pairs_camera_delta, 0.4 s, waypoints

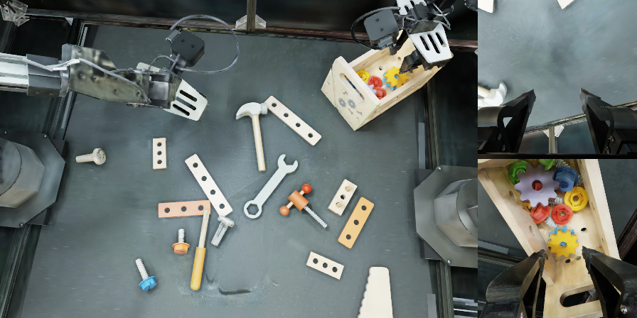R 334 -206 693, -3 34 94, -21 -92 32, 40. L -115 -133 711, 19 -13 97, -86 -50 10, 60. Camera 711, 0 -29 -96

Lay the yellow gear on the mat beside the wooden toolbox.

R: position x=+1 y=-3 z=+3 rotation rx=+0.4 ry=-0.3 rz=+0.3 grip=-1 | L: position x=+0 y=+0 z=+0
